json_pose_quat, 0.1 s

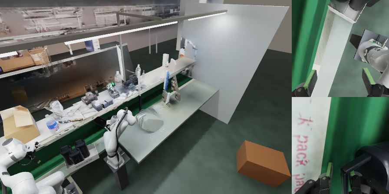R 399 -514 35, 39 14 -91, 89 22 41, 35. L 228 303 424, 4 -13 -99, -94 -35 0, 91. Camera -933 38 1635, 58 -55 -60, -69 -72 0
{"right": {"position": [0.399, -0.514, 0.035], "rotation": [0.113, 0.600, 0.771, 0.178], "gripper": 0.035}, "left": {"position": [0.228, 0.303, 0.424], "rotation": [0.043, 0.818, -0.571, 0.057], "gripper": 0.091}}

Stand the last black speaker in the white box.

{"right": {"position": [0.407, -0.527, 0.039], "rotation": [0.125, 0.598, 0.774, 0.166]}}
